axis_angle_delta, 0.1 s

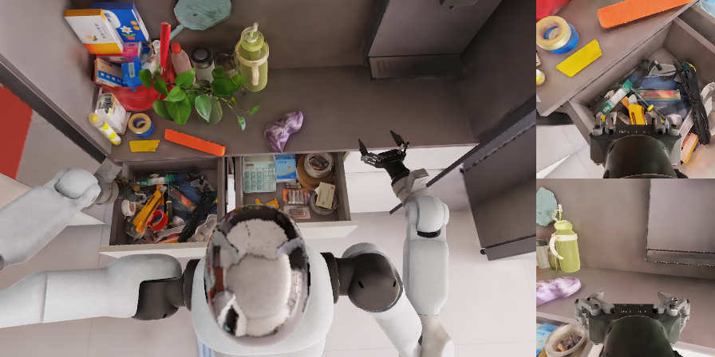R 426 -360 102, 94 22 -27, 23 -97 0, 102. L 324 377 -16, 29 -22 -93, -65 -76 -3, 58. Camera -42 -12 1036, 34 -1 -94, -5 -100 0

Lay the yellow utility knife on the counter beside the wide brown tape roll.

left position: -1.0 -0.2 -0.6; rotation: -0.15 -0.17 0.97 4.0; gripper: 5.8
